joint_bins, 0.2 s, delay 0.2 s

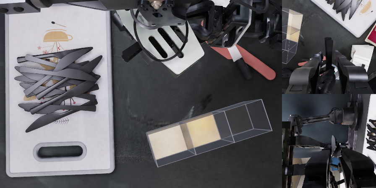R joints -2 -8 61 6 -52 87, 30 -50 221, 12 99 0, 0 0 -100, 6. L joints 0 28 -39 2 101 -36, -5 -13 233, 0 -1 -100, 79 62 0, 23. Camera -116 -2 709, 7 -2 -100, 0 -100 2

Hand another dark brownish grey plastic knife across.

128 128 128 128 128 128 0 125 108 157 128 119 126 93
